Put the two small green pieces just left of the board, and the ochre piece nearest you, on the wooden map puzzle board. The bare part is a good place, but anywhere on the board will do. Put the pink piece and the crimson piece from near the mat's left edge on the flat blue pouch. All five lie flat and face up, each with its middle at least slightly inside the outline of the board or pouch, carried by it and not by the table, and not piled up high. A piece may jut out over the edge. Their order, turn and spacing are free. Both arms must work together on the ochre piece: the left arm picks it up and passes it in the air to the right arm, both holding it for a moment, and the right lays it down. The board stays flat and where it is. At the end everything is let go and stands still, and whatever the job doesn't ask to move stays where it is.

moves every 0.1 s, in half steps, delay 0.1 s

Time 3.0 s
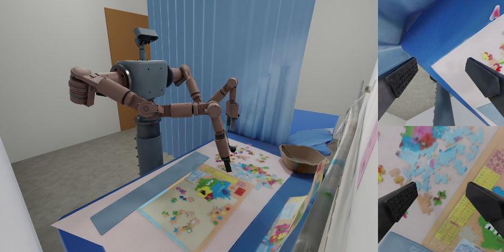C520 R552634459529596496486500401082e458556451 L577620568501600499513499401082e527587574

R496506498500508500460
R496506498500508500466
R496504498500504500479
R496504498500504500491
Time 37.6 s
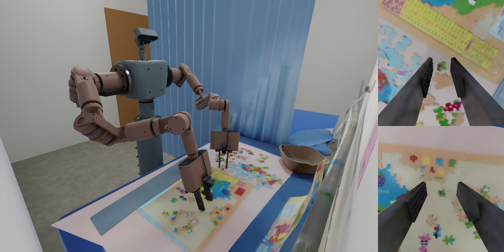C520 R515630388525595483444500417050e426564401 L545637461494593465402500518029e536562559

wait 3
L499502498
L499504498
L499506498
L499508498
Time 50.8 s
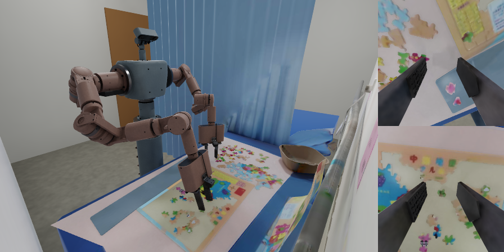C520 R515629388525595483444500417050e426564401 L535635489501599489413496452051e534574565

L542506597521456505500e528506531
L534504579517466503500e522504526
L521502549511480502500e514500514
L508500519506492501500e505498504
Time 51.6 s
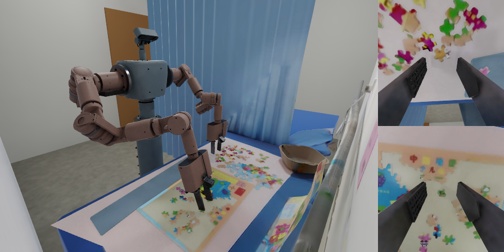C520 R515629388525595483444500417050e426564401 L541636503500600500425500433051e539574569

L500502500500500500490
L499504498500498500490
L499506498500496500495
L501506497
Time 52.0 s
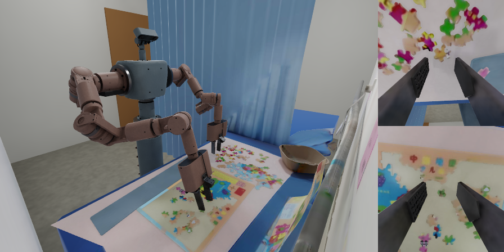C520 R515629388525595483444500417050e426564401 L541636503500600500426500432042e539574569

L502506499
L500504500500498500500
L499504498
L499506498
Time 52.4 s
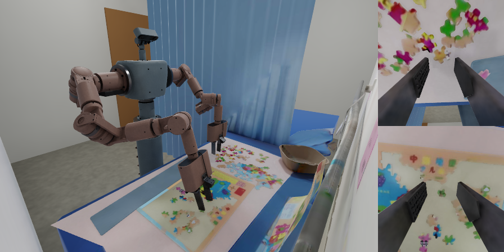C520 R515629388525595483444500417050e426564401 L541637503500600500427500431042e538575569

L500506500
L500504500
L500506500
L500506500
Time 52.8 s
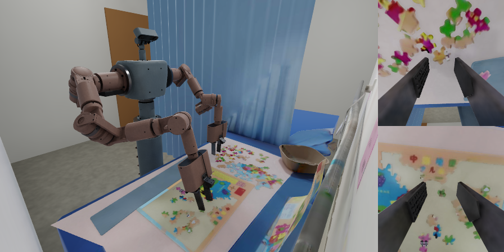C520 R515629388525595483444500417050e426564401 L541638503500600500427500431042e538575569

L500506500
L500504500
hold
hold
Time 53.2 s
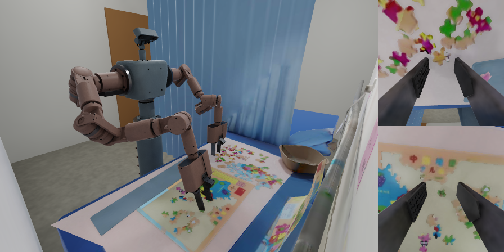C520 R515629388525595483444500417050e426564401 L541639502500600500428500431042e538575569

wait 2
L500502500
L501504497
L500504500
L500504500
L500506500
L500504500
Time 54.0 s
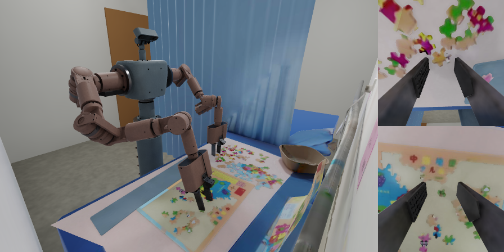C520 R515629388525595483444500417050e426564401 L541639502500600500428500431042e538575570

L500504500
L500506500
L500504500
L500502500
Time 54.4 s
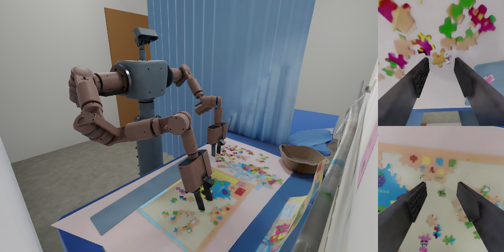C520 R515629388525595483444500417050e426564401 L541640502500600500427500431042e538576570

L500504500
L500504500
hold
hold
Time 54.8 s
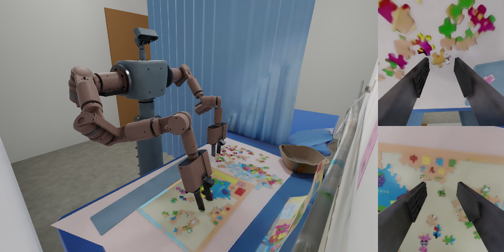C520 R515629388525595483444500417050e426564401 L541640502500600500427500432042e538576570

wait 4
L500500500
L500500500500498500483
L500502500500498500483
L501500502499500498492
hold
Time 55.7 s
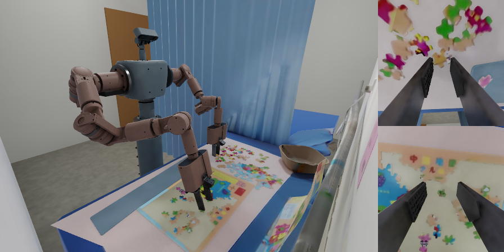C520 R515629388525595483444500417050e426564401 L541640501500600499427499431027e537576570

hold
hold
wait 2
L496498505
L494494509
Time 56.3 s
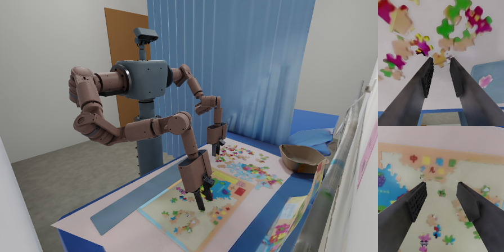C520 R515629388525595483444500417050e426564401 L541640502500600499427499431027e537576570

L493496507
L492498506
L493500504
L495500503
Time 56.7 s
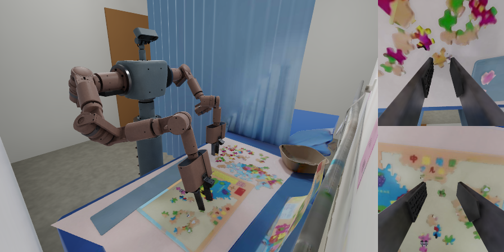C520 R515629388525595483444500417050e426564401 L539640504500600499427500431027e537577571

L497502502
hold
L500500500500500500514
L499500498500500500514
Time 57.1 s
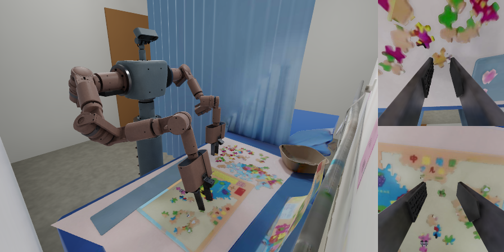C520 R515629388525595483444500417050e426564401 L540640505501600500427501431037e537578571

L499498498500500500506
hold
L498498497
L498498494
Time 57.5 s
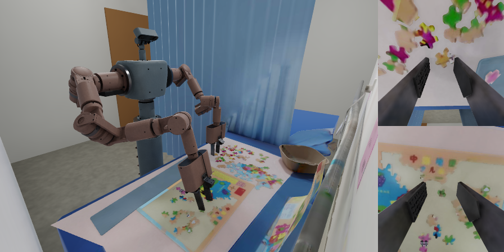C520 R515629388525595483444500417050e426564401 L540640505501600501428501431040e537577571

L500498493
L504498495
L505498497
L502496496
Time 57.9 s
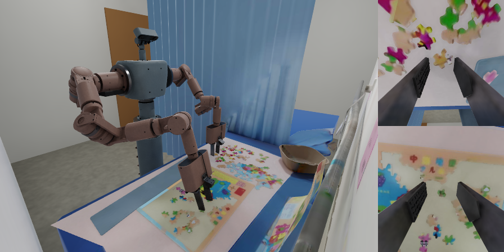C520 R515629388525595483444500417050e426564401 L540640504500600500427500431041e537577570

L504496495
L504498495
L504498495
L504496495
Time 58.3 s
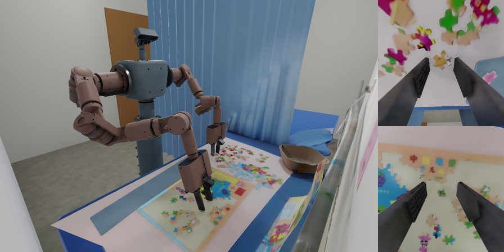C520 R515629388525595483444500417050e426564401 L540640503500600501427500431041e537576570

L503496498
L502498499
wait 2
L501500497
L501502497
L501502497
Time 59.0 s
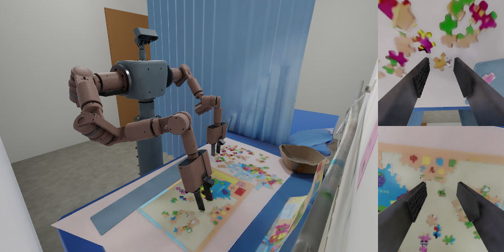C520 R515629388525595483444500417050e426564401 L541640503500600500428500431041e538576570

L502502499
hold
L502504499
L499506498
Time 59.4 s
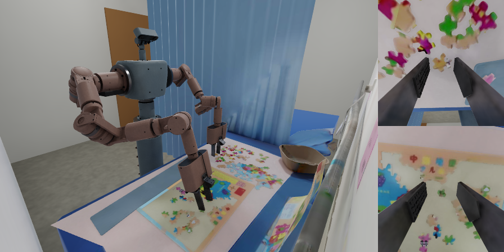C520 R515629388525595483444500417050e426564401 L541640503500600500427500432041e537576570

L500504500
L502502499
L502506499
L499504498
hold
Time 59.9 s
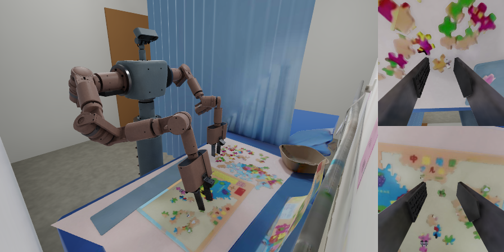C520 R515629388525595483444500417050e426564401 L541640502500600500427500432041e537576569

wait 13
L502500499
L499500498500498500483
L499502498500498500483
L501502502500500500493
hold
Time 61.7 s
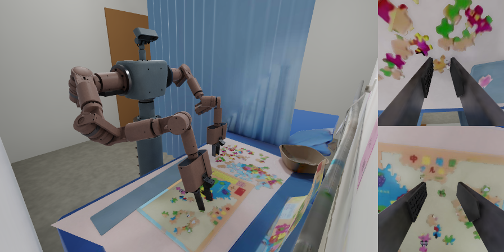C520 R515629388525595483444500417050e426564401 L541640501500600499428499431028e537576569

hold
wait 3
L500494500
L500486500
L500476500
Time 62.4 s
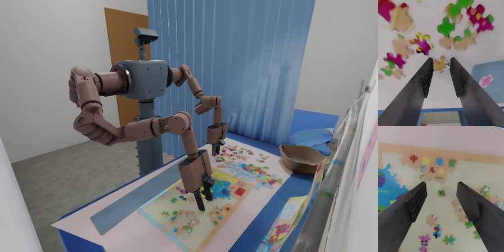C520 R515629388525595483444500417050e426564401 L541640502500600500428500431028e538575569

L502470499
L502470499
L501472497
L499482498
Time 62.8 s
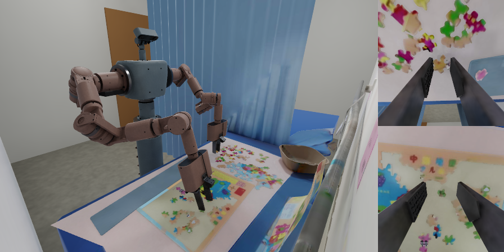C520 R515629388525595483444500417050e426564401 L541634503500600500428500431028e538574568

L499492498
hold
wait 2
L493498493496504505500e504496502
L477496477490512517500e516488506
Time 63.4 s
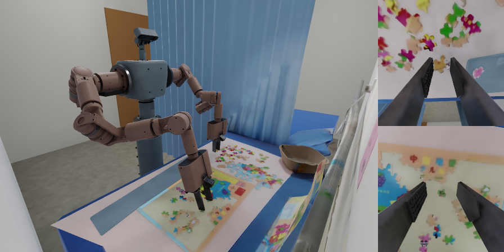C520 R515629388525595483444500417050e426564401 L539633501497600498426496433028e540571569

L459486457483522528500e528474510
L450470444476524536500e536464510
L453456440472520538500e536464514
L462450444472514533500e532468515
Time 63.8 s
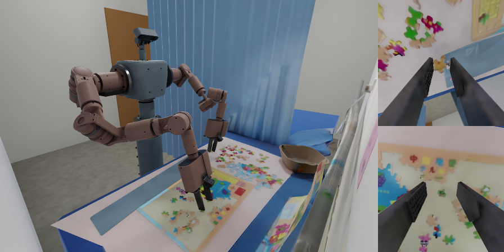C520 R515629388525595483444500417050e426564401 L529627491473595485420469448028e544567570

L479460461480506521500e522478512
L494482487493502507500e509492506
hold
hold
